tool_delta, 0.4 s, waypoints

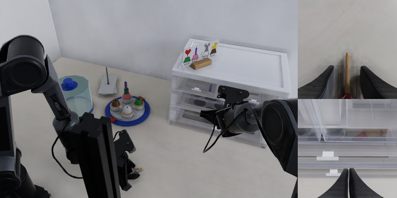R 248 539 575, 27 64 71, 93 0 -36, 0. L -48 645 459, 57 78 24, 38 0 -92, 30. Camera 657, 0 62 78, 100 0 0

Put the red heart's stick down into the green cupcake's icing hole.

R500500500500500500501 L500500500500500500470
